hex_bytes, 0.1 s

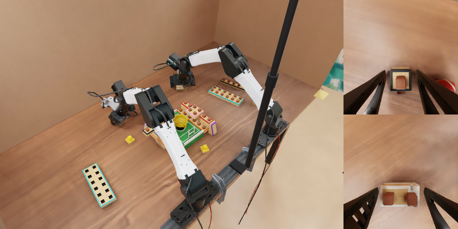R 56 892 1135, -4 91 42, 99 -1 12, 91. L -275 894 869, -44 87 23, 45 0 89, 59. Camera 912, 0 70 71, 100 0 0

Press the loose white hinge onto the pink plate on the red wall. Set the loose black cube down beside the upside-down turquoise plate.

80380680580080080009B800800800800800800611
